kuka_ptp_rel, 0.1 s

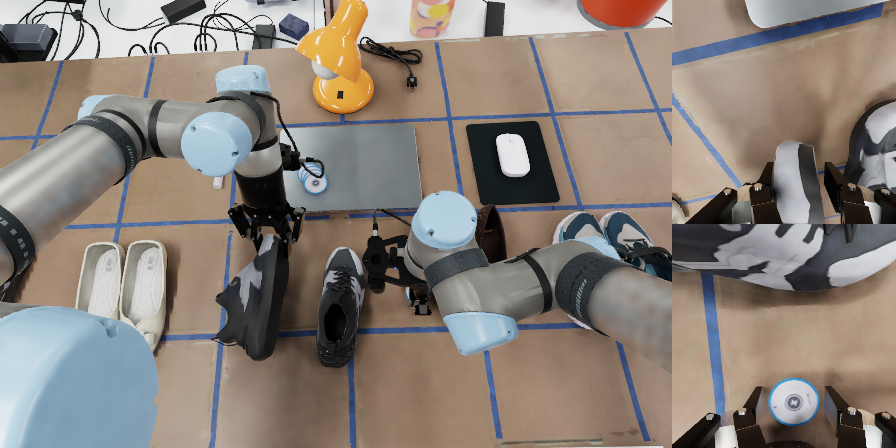R joints 106 -78 129 -141 -90 -72, 385 -123 14, 0 0 -100, 100 -4 0, 57. L joints -100 -117 -93 -90 83 4, 451 135 75, -52 -3 -86, -17 -98 14, 48. Camera 161 -1 815, 42 3 -91, -2 -100 -4

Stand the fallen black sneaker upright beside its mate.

R: PTP_REL {A1 -0.06, A2 -1.14, A3 -0.37, A4 1.56, A5 0.00, A6 -0.05}
R: GRIP(56.9)
L: PTP_REL {A1 -1.02, A2 -0.36, A3 0.61, A4 -0.08, A5 1.71, A6 -2.23}
L: GRIP(7.7)
